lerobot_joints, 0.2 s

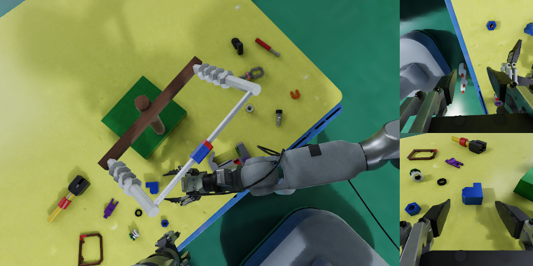R joints -22 66 -45 82 49 -15 5, 541 162 38, 53 69 -50, 79 -61 -1, 70. L joints -62 -40 118 -108 140 -14 -47, 392 214 143, -5 -25 -97, 97 -25 1, 46. Camera 463 91 957, 14 -13 -98, -67 -74 0
{"right_j1.pos": -21.9, "right_j2.pos": 66.0, "right_j3.pos": -45.1, "right_j4.pos": 82.2, "right_j5.pos": 49.1, "right_j6.pos": -15.0, "right_j7.pos": 5.1, "right_grip.pos": 69, "left_j1.pos": -62.3, "left_j2.pos": -40.4, "left_j3.pos": 117.8, "left_j4.pos": -107.8, "left_j5.pos": 139.6, "left_j6.pos": -14.4, "left_j7.pos": -47.1, "left_grip.pos": 46}

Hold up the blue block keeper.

{"right_j1.pos": -21.6, "right_j2.pos": 66.5, "right_j3.pos": -45.4, "right_j4.pos": 81.3, "right_j5.pos": 48.5, "right_j6.pos": -14.6, "right_j7.pos": 4.6, "right_grip.pos": 54, "left_j1.pos": -62.3, "left_j2.pos": -40.4, "left_j3.pos": 117.8, "left_j4.pos": -107.8, "left_j5.pos": 139.6, "left_j6.pos": -14.4, "left_j7.pos": -47.1, "left_grip.pos": 45}
